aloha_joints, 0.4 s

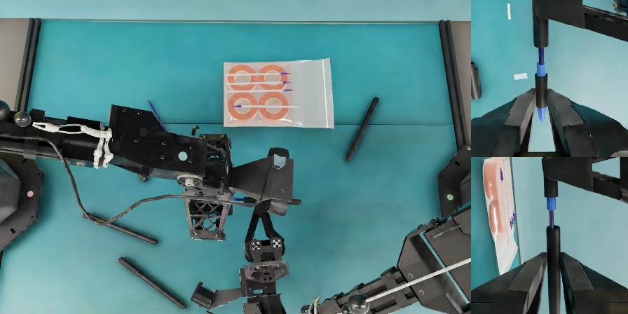R joints 31 46 -2 -73 106 45, -32 -30 104, 99 11 1, -1 1 100, 9. L joints -2 13 8 -1 61 2, -19 33 111, -1 -13 -99, -100 5 0, 6. Camera -167 7 801, 30 0 -95, 1 -100 0
[-0.037, 0.224, 0.145, -0.009, 1.062, 0.027, 0.11, 0.534, 0.798, -0.039, -1.279, 1.857, 0.790, 0.14]

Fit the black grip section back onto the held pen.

[-0.037, 0.256, 0.093, -0.010, 1.082, 0.029, 0.00, 0.534, 0.798, -0.039, -1.279, 1.857, 0.790, 0.00]
